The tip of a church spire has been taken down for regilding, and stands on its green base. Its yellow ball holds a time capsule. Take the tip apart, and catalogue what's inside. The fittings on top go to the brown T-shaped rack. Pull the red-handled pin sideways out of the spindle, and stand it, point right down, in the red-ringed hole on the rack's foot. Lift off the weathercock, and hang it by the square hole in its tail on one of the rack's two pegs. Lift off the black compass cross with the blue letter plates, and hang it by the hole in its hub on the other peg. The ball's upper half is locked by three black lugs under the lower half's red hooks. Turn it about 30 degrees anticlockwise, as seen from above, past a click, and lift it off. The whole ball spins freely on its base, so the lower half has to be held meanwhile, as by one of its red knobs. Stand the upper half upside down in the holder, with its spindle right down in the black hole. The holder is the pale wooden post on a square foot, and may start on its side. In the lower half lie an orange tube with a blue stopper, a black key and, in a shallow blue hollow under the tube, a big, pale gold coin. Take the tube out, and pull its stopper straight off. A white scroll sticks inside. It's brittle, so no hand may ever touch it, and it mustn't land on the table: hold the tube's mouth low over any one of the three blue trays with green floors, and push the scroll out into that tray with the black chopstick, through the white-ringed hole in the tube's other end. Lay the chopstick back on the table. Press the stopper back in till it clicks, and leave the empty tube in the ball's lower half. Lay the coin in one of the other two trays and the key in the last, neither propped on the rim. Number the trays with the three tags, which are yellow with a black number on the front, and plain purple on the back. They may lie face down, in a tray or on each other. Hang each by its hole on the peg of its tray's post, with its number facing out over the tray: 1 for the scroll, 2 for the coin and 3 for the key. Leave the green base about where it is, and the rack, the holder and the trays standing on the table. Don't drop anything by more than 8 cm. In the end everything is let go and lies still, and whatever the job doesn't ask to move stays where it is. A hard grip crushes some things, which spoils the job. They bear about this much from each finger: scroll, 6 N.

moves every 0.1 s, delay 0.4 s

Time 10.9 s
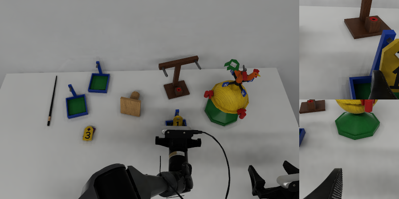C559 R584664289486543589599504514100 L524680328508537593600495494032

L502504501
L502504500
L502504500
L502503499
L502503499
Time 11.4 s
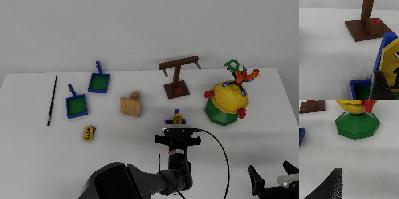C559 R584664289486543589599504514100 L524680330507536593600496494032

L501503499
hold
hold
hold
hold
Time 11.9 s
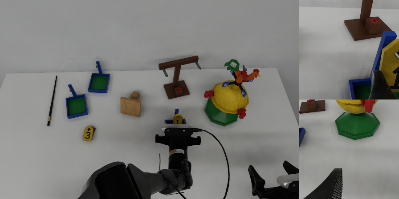C559 R584664289486543589599504514100 L524680330507537593600495494032

hold
hold
L500500501
L499500501500499501500
L499500502
L499500502
L499500502
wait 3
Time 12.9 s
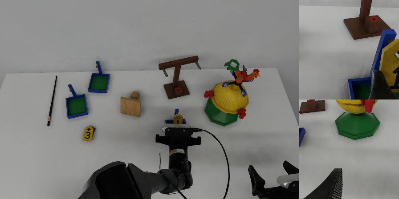C559 R584664289486543589599504514100 L524681330508537592600496493032

hold
L498500501
L497501501500498500500
L498501502
L499501504
L499500506
L499500507
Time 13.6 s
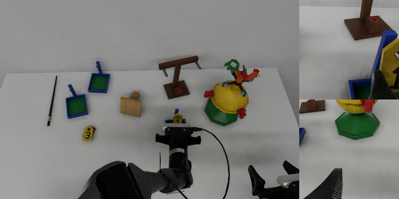C559 R584664289486543589599504514100 L524681331507537592600496494032

L499500506
L500500504
L501500502
L502500501
L502500500
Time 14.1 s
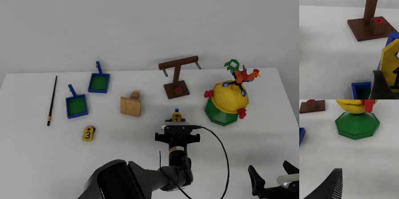C559 R584664289486543589599504514100 L523681333505537593600496496032

L502500500
hold
hold
hold
hold
hold
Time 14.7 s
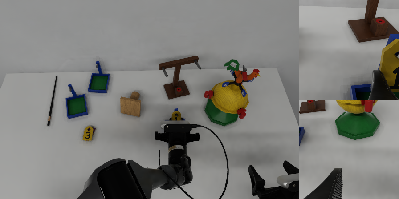C559 R584664289486543589599504514100 L523681333505537593600496496032

L500500500500500500514
L500500500500500500513
L500500500500500500507
hold
hold
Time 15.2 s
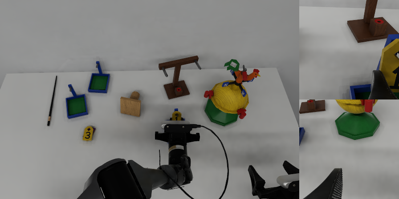C559 R584664289486543589599504514100 L523681333506537593600496495034

hold
L500499495
L501497490
L494496485498501500500
L487495479496502501500
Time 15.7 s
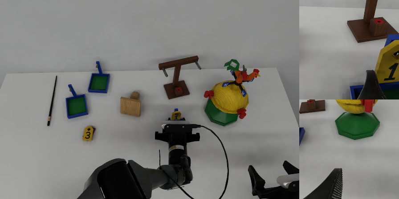C559 R584664289486543589599504514100 L523681333506537593600496495044

L467499481492503502500
L452504484489504503500
L441511484485506503500
L436514484482506503500
L448513484479507498500
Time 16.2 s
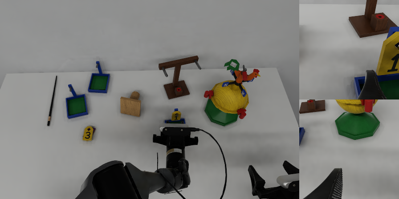C559 R584664289486543589599504514100 L521681329507540591600498493044

L460511486477508494500
L468505488475509492500
L470501489473510492500
L460499483472508496500
L449500476471506501500
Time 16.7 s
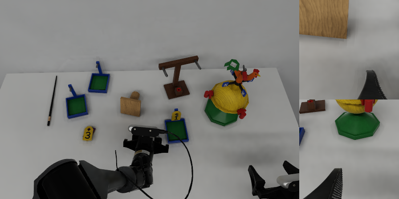C559 R584664289486543589599504514100 L497686322513561578599498486044

L441499475473503506500
L436498476474500510500
L436494493477497512500
L438492509479494513500
L441490522482493513500
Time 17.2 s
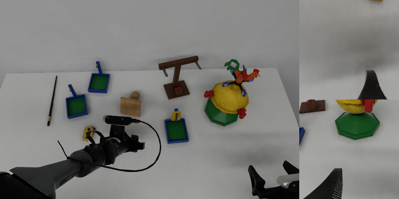C559 R584664289486543589599504514100 L481687316525584548596482481044

L441492527482491514500
L453495520486492511500
L464497512490494508500
L481499503494496504500
L492500500496498502500
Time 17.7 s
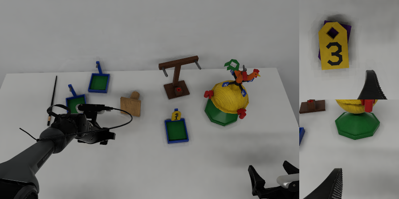C559 R584664289486543589599504514100 L454683317509598520599493490044

L499500499
hold
hold
hold
hold
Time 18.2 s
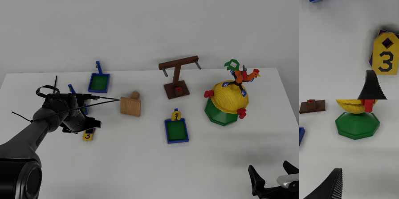C559 R584664289486543589599504514100 L443682321499600510600501496044

hold
hold
hold
L502504500
L502509500498501500500
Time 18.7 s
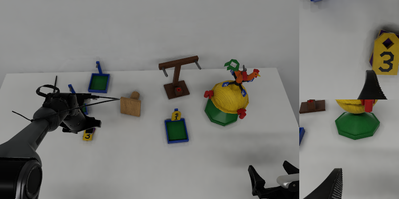C559 R584664289486543589599504514100 L442682321499600509600501497044

L503517500496501500500
L503523500494501500500
L502524500495501500500
L502522500497500500500
L502515501
L502510502
L501505501
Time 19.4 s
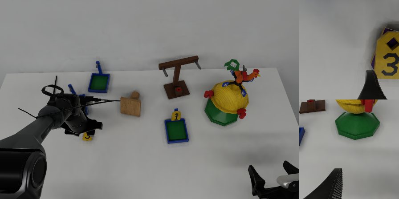C559 R584664289486543589599504514100 L443688321499600502600501497044

L501504500
L501503499
L501502499
L501502499
L501502499
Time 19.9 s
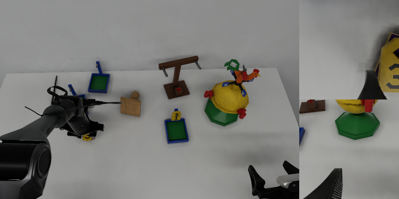C559 R584664289486543589599504514100 L443693321499600501600501497044

L501502499
hold
hold
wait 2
L501500500500500500495
L500500500500500500495
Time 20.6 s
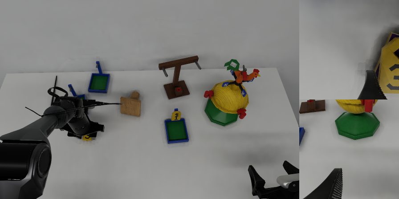C559 R584664289486543589599504514100 L443693321499600501600501497044

L500500500500500500494
L500500500500500500494
L500500500500500500494
L500500500500500500494
L500500500500500500494
L500500500500500500494
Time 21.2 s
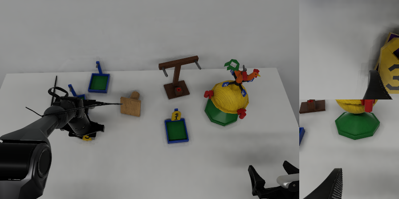C559 R584664289486543589599504514100 L443693321499600501600501497038

L500500500500500500495
L500500500500500500495
L500495500501500500507
L500489500
L502481503508500498500
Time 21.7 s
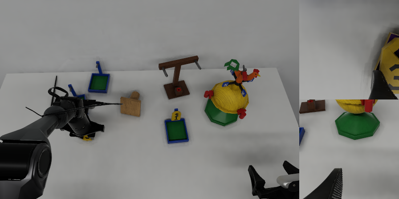C559 R584664289486543589599504514100 L443693321499600501600501497032

L504473506515499497500
L505474516526497495500
L506478526534495493500
L503484536538493494500
L498487543540491495500
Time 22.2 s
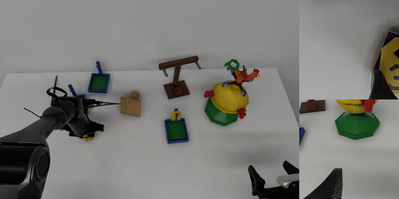C559 R584664289486543589599504514100 L443691321500600505600501497032

L489485544540489497500
L483481542540487499500
L475478538538486502500
L468478534537485506500
L465481532533486508500
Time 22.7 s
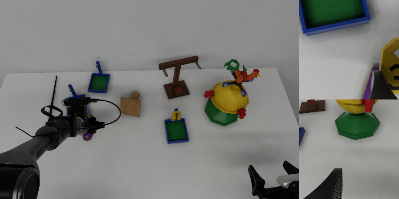C559 R584664289486543589599504514100 L445687331502588548600496503032

L465484531530487510500
L471489527522490508500
L477493522516492507500
L485494518509496504500
L491493514506498502500
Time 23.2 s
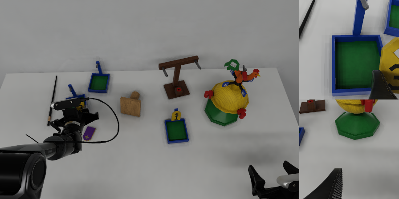C559 R584664289486543589599504514100 L435681345485554583598496520032

L494493509503499501500
L496494507503499501500
L496494505
L497494505
L497494505
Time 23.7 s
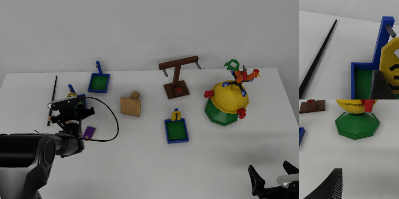C559 R584664289486543589599504514100 L428681351476540588596500526032

L496494504
L497495503
L497497502
L498498501
hold
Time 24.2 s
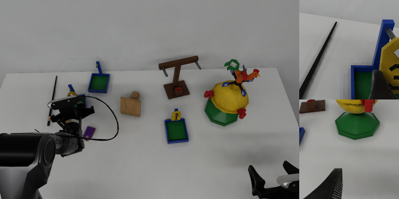C559 R584664289486543589599504514100 L428681352476539589596500526032

hold
hold
hold
L500500501
L500501501
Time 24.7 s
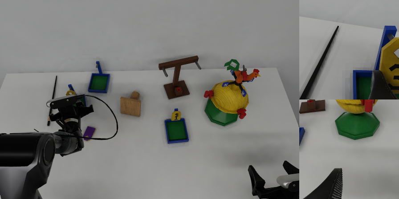C559 R584664289486543589599504514100 L427680353475538589596500527032

L500501503
L499502503
L499502504
L499502504
L500502504
L501502504
L501503503
L501504503
L501504502
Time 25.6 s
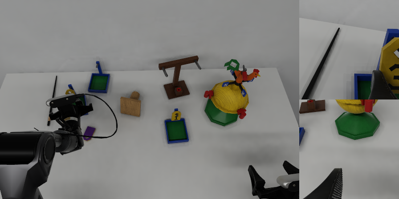C559 R584664289486543589599504514100 L426680354474537589596500528032

L500504502
L500504501
L501504500
L502504499
L502504499
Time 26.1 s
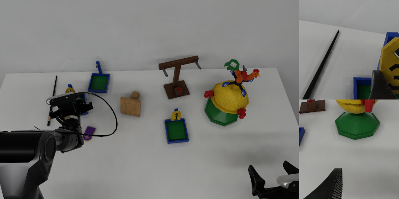C559 R584664289486543589599504514100 L426680356474536590596500528032

L501503500
L501502500
hold
hold
hold
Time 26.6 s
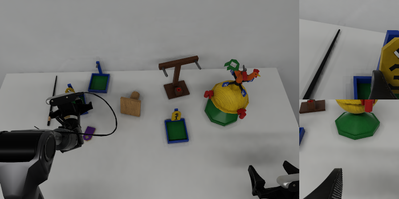C559 R584664289486543589599504514100 L426680356474537589596500528032

hold
hold
L499500501
L499500502
L499500502
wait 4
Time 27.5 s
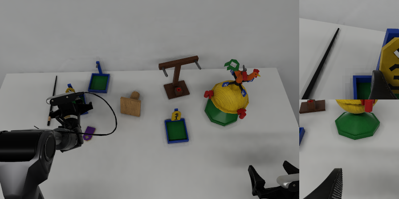C559 R584664289486543589599504514100 L426681356475538589596500527032

hold
L499500501
hold
L499501503
L500501504
L499501505
L499501506
L499501505
L499501504
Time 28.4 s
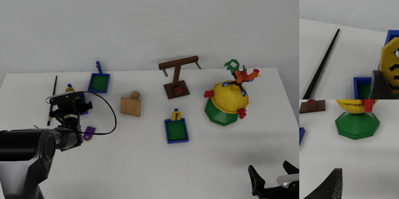C559 R584664289486543589599504514100 L426681357474538589596500528032

L499500502
hold
hold
hold
L500500500500500501514
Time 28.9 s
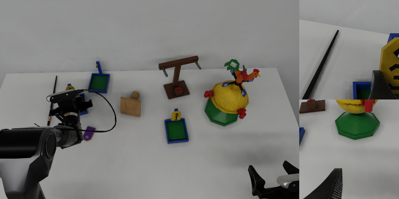C559 R584664289486543589599504514100 L425681359475538589596500528032

L500500500500500501513
L500500500500500500507
hold
hold
hold
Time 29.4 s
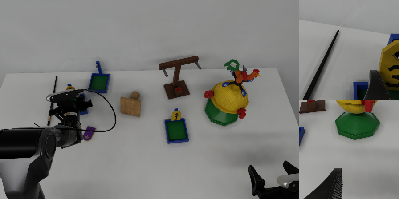C559 R584664289486543589599504514100 L425681359475538589596500527040

L502498495
L504497491
L508496482496501500500
L512493476494503500500
L517494471486507499500
L520498468479511499500
L524501464473515500500
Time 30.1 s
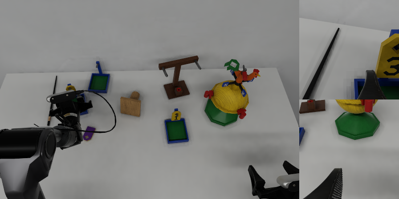C559 R584664289486543589599504514100 L425682357475539589596501527044

L526504459470518501500
L525509456467520502500
L523512456465521502500
L517511459465521503500
L514509460466521503500
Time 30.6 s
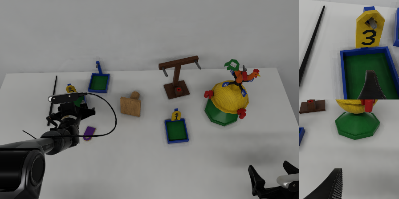C559 R584664289486543589599504514100 L433680346487559579599503514044

L509505466474516503500
L505501472480512502500
L502499483489507501500
L500498492495504501500
L500498497
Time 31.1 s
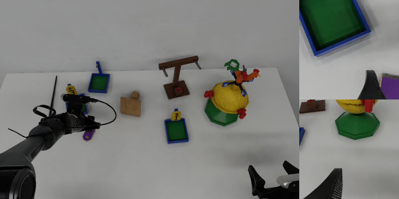C559 R584664289486543589599504514100 L442684332504588547599503486044

L500498498
L500498498
L500498498
L500498499
L500498499
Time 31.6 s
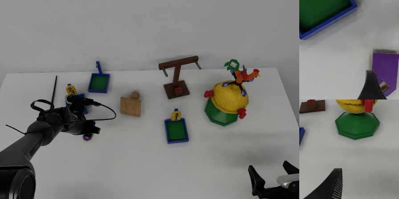C559 R584664289486543589599504514100 L443685325507595531597501475044

hold
hold
hold
hold
hold
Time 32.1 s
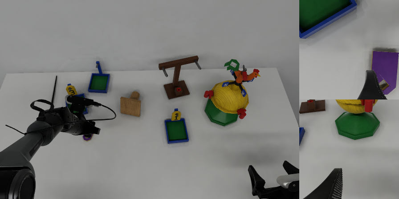C559 R584664289486543589599504514100 L443684325507595531597501475044

L500505501499500500500
L501509501498501499500
L501517502496502500500
L501525503494503500500
L502527503495502499500
L502525502496502499500
L501519503
L501513503
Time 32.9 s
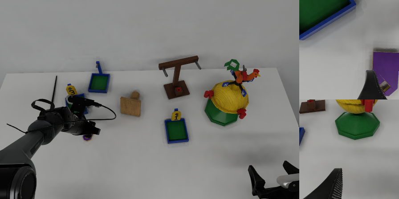C559 R584664289486543589599504514100 L443686325507596529596501473044

L501508503
L500506503
L500505502
L501505501
L501505501
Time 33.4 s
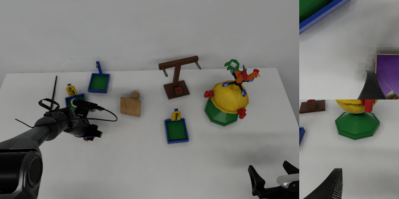C559 R584664289486543589599504514100 L444693325508597524595499470044

L500505501
L500504501
L500502500
L500501500
hold
hold
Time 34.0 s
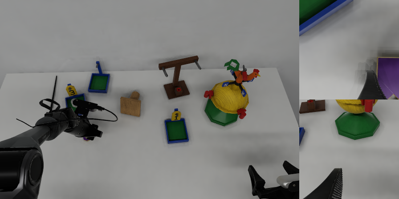C559 R584664289486543589599504514100 L444694326508597524595499470044

R500500500500500500460 L500501500500500500495
R500500500500500500460 L500500500500500500495
R500500500500500500460 L500500500500500500494
R500500500500500500460 L500500500500500500494
R500500500500500500470 L500500500500500500494
R500500500500500500488 L500500500500500500494
